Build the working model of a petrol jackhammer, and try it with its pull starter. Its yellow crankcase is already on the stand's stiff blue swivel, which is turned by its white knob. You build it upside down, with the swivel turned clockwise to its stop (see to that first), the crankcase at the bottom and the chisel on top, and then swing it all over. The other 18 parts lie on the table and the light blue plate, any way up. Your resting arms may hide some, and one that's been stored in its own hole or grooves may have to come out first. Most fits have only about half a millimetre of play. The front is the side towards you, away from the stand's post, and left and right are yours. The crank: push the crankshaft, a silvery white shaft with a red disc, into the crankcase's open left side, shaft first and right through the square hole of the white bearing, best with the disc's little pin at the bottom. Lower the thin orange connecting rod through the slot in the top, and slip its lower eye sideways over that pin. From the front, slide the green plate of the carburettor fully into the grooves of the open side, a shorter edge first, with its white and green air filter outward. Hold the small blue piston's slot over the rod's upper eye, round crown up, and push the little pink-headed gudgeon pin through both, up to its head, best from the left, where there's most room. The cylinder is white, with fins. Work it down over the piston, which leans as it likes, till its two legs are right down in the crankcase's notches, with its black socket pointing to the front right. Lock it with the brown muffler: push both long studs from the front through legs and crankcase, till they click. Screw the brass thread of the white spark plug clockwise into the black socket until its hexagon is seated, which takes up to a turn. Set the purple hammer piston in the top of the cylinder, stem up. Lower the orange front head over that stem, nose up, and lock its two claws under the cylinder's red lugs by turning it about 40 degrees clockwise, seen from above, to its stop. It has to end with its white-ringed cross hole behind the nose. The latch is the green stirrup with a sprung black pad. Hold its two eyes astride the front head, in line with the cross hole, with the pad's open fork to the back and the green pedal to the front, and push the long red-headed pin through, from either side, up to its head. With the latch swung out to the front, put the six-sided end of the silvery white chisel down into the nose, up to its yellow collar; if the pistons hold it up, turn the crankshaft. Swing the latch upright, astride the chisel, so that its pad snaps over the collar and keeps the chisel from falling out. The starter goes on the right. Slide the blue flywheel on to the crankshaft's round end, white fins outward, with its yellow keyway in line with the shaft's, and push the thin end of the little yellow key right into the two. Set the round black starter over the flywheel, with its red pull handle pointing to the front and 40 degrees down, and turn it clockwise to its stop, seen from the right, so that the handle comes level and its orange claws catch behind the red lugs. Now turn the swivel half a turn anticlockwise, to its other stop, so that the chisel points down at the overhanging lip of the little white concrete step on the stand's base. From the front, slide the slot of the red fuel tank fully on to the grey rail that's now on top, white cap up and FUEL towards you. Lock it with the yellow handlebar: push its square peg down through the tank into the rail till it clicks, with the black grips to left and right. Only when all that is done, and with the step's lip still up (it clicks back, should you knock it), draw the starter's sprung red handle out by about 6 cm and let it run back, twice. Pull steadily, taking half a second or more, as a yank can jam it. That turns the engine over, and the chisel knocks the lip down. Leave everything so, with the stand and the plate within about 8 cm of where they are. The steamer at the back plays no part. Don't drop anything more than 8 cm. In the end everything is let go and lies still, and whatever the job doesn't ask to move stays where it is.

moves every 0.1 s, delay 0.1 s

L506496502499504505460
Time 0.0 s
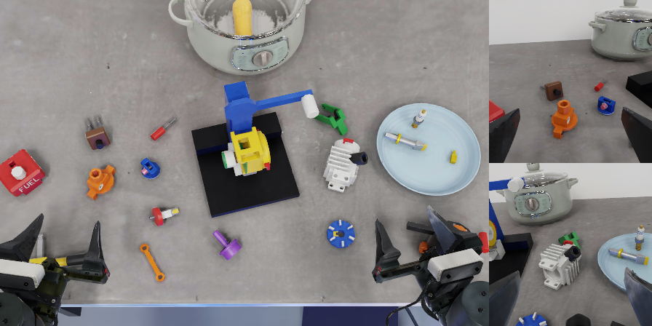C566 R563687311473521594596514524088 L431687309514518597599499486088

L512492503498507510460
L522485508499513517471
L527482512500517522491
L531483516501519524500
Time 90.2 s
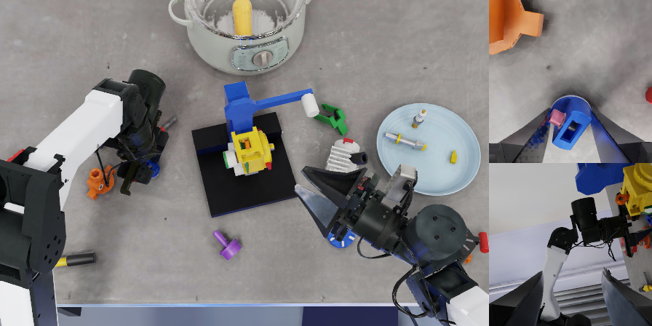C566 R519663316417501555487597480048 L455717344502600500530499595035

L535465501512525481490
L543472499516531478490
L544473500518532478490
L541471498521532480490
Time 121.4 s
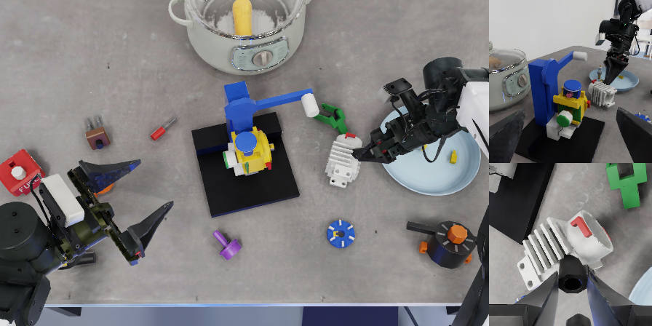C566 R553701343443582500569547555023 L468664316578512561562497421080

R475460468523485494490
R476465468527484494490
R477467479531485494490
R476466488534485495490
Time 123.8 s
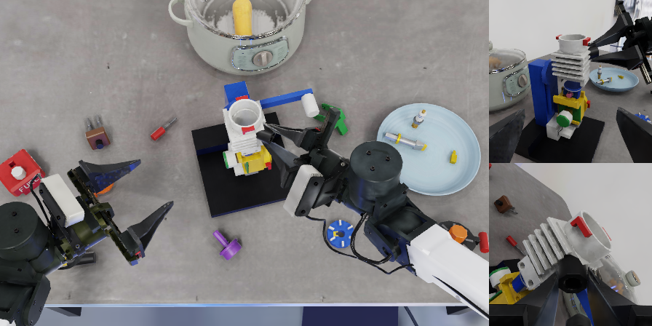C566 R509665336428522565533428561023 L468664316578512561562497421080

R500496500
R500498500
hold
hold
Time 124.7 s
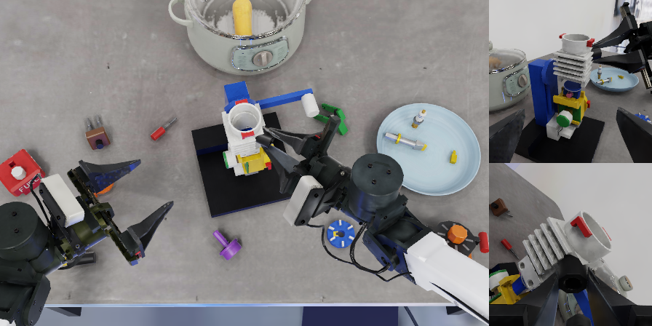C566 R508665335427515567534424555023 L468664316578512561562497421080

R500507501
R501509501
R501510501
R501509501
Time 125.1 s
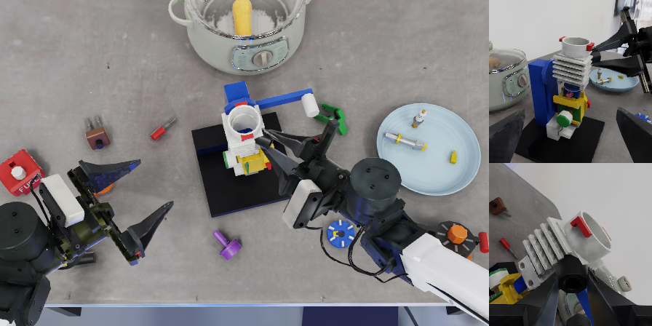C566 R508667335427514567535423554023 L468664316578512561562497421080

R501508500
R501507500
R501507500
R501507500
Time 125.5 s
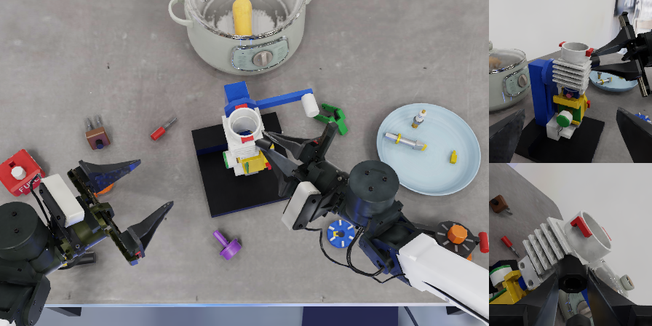C566 R508669335427514567535423554023 L468664316578512561562497421080

R501507500
R501507501
R502506503498500499490
R502505506496500499490
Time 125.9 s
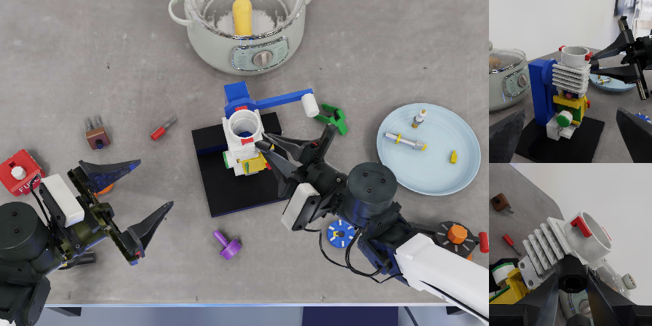C566 R508671336427514567535423554023 L468664316578512561562497421080

R502505507494500499490
R502506508493500499490
R502506507493500499490
R501505503495500499490
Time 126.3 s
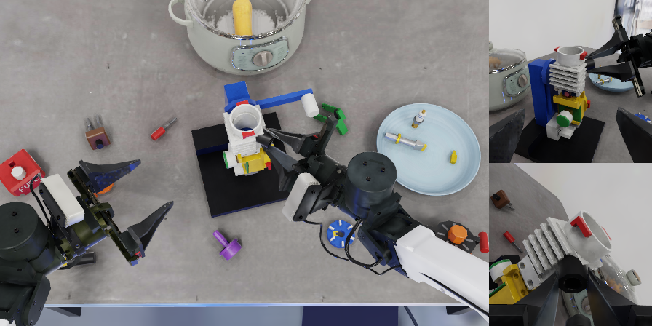C566 R509671338427518566535426558023 L468664316578512561562497421080

R501504500497500500490
R501504500
R500503500
R500502500
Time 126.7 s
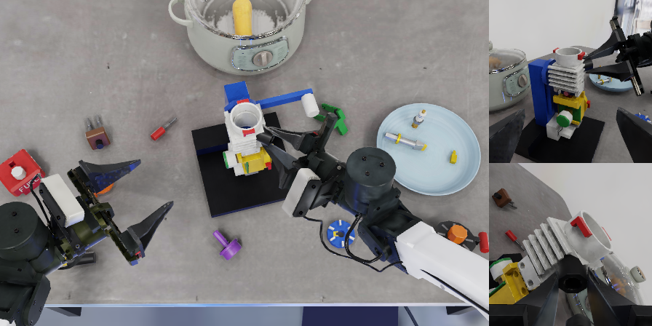C566 R509672339427520566535428560023 L468664316578512561562497421080

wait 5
R501502500
R501504500
R500504500
R500503500
R500502500
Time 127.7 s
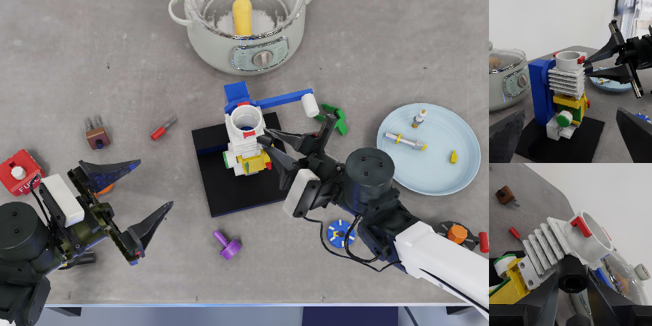C566 R509674339427521566534428561023 L468664316578512561562497421080

R500502500
R500504500
R500505500
R500506500
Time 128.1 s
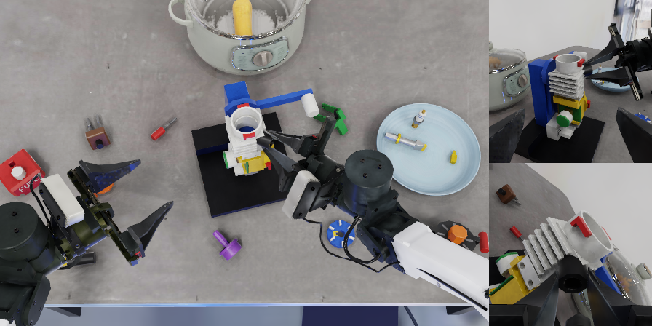C566 R509676339427521566534428561023 L468664316578512561562497421080

R500506500
R500504500
R500502500
R500500500
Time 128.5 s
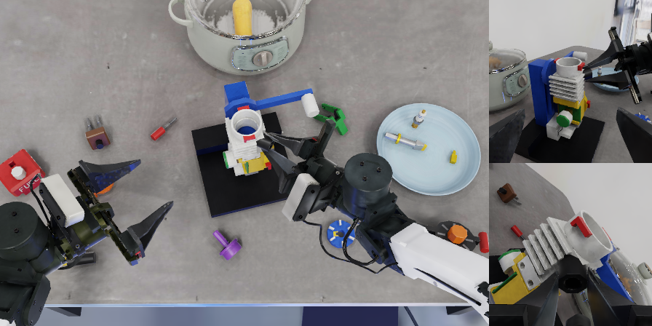C566 R509677339427520566535428560023 L468664316578512561562497421080

hold
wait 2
R500501500500500500514
R500502500500500500510
R500501500500500500508
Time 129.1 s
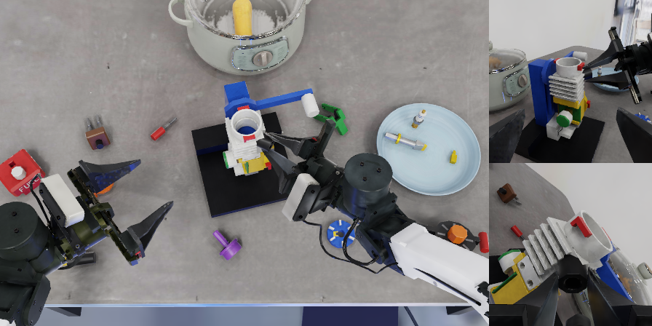C566 R509677339427520566535428560032 L468664316578512561562497421080

hold
hold
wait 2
R512498489 L495506515490493501481
R524495478498500501500 L489511530481486501481
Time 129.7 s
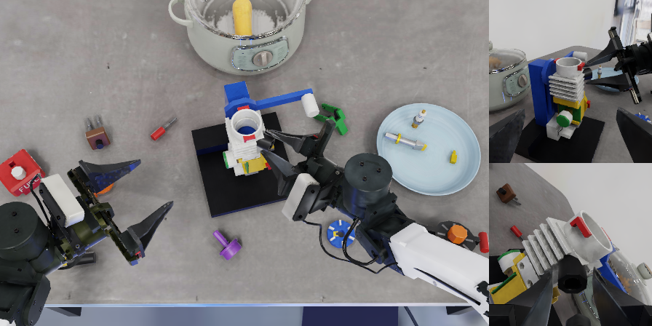C566 R510677338427520566535428560032 L468664317578513562562496422076

R534487473489501511500 L482521542473478502488
R538484472479502520500 L478527544470475502500
R535484472472502526540 L474532542469473504500
R529486472469501528540 L472535539469472505500
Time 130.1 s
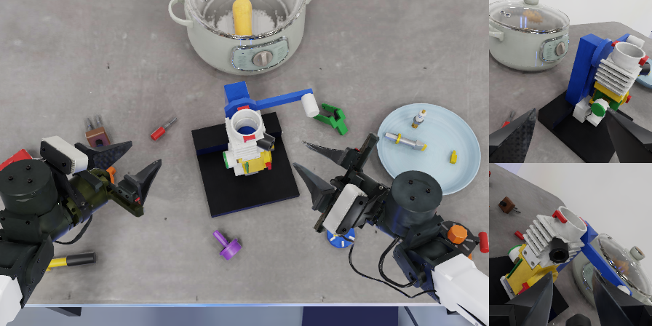C566 R523670330426517566548444567039 L461671332559537572581476446061

R523489472470501528534 L469539534470471507500
R520492472470500526514 L467541529472470509500
R514495478476500520505 L464540523474470511500
R509498483482500515500 L462540520475469513500
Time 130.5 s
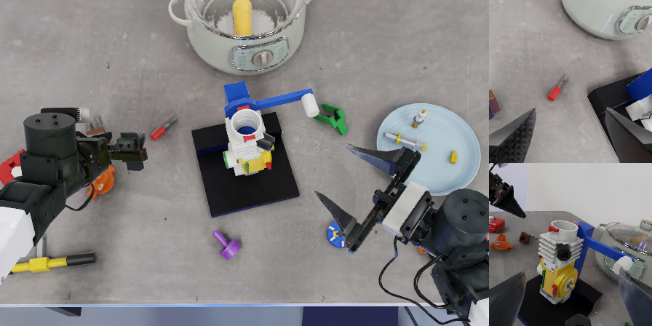C566 R533664319422513562561491579079 L447687347524570568596473495061

R504501491490500508500 L459540516476469516500
R501501496496499503500 L458541513477470518500
L466540511484478514500
L475539511490486510500
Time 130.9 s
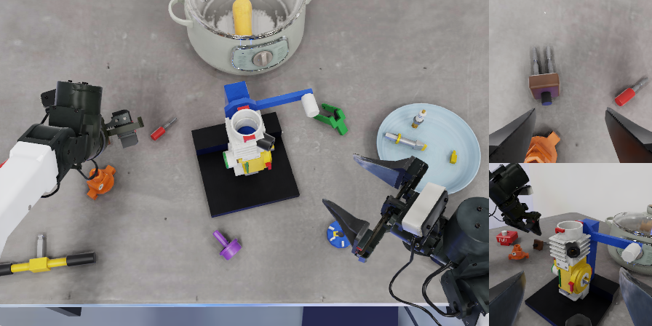C566 R534664317421513560561503579079 L434701353489587548594494532061

L486524507496494505500
L494509504499497502500
L498500503
L498500501
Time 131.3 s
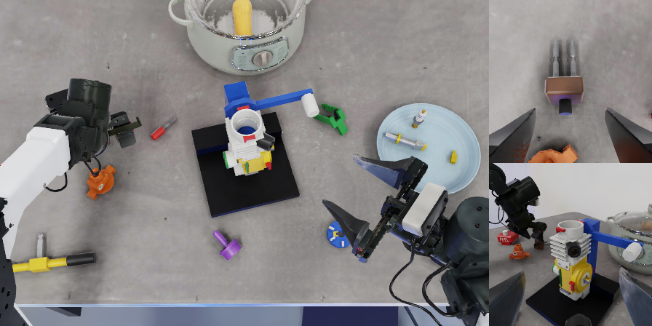C566 R534665317421513560561503579079 L431707354484588544593499537061

L498501500
L498502499
L498502500
hold
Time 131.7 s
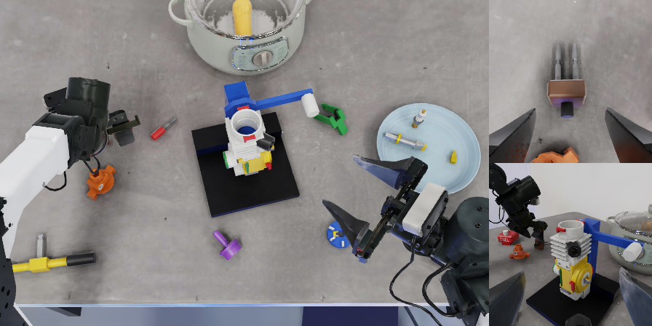C566 R534665317421513560561503579079 L431707355483588544592499538061

hold
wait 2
L497508503501500501500
L495514506
L495516508502500500500
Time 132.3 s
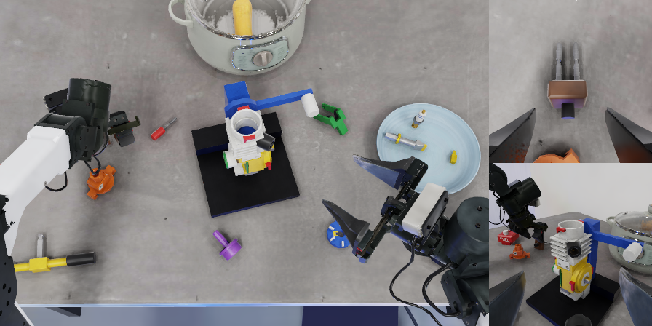C566 R534665317421513560561503579079 L430709355482588544592500538061

L497509507
L499507506
L500507506
L500508505
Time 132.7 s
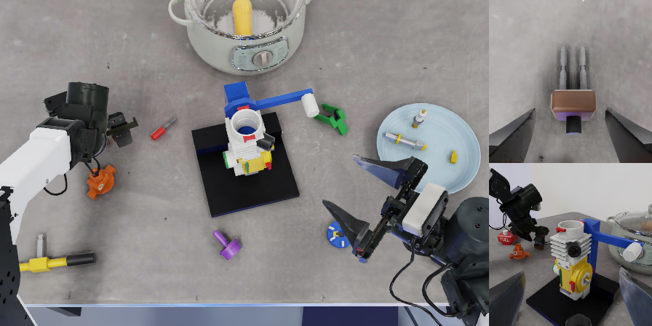C566 R534665317421513560561503579079 L428713357481587545592500540061

L500507505
L501505505
L501505505
L501506505
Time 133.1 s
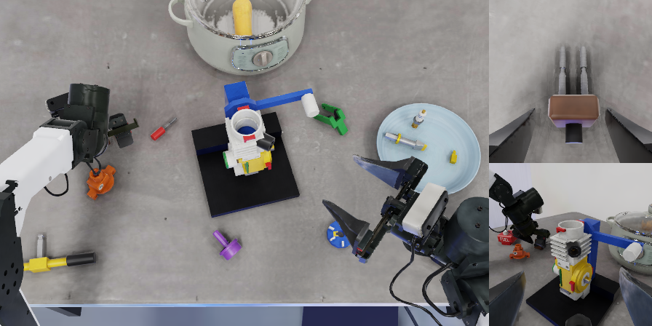C566 R534665317421513560561503579079 L428716358481588545592500539061

L501504504
L502502503
L502500502
L502500502501501499460
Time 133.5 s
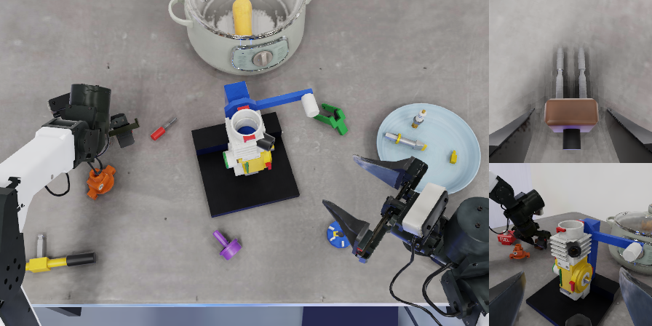C566 R534665317421513560561503579079 L428717359481588545592500539061

L502500502501501500460
L502501501500501500460
L501501500500501500463
L500500500500500500463
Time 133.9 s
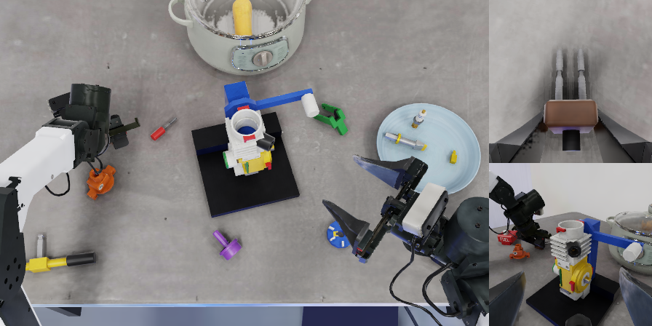C566 R534665317421513560561503579079 L428717360482587545592499538038

L500500500500500499463
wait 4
R501502502499499497500 L504487497
R501505505498497494500 L508473495
R502506506498494492500 L517474488499499500490
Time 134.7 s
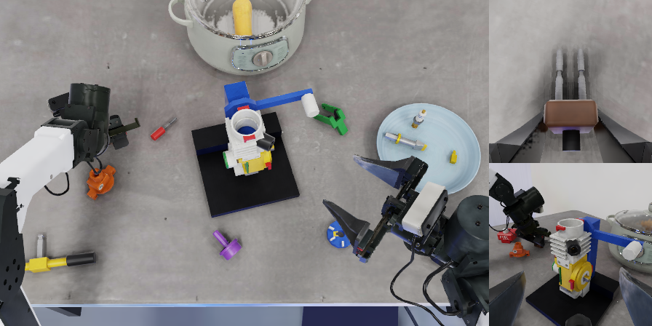C566 R534665318421515560560502580079 L429715359483588544592499538038

R503506506498492492500 L526484482
R502506505498491492500 L531495475497499500490
R501504503498494494500 L518496483
R503503503498492495500 L516496484
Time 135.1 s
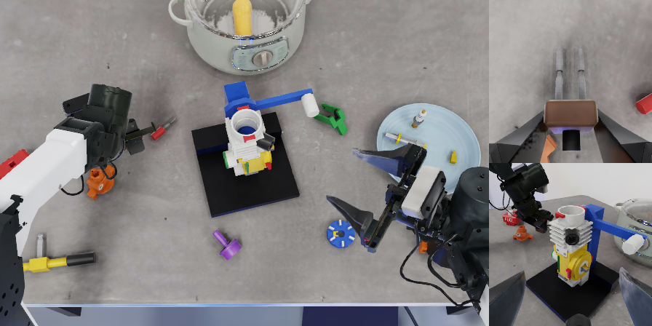C566 R535668320418526551553499585079 L440710352485589542593498537038

R506502505498490496500 L519498479
R507502506497487495500 L525498475500498502490
R504501502498490497500 L518497483
R506497502499490500500 L514497482
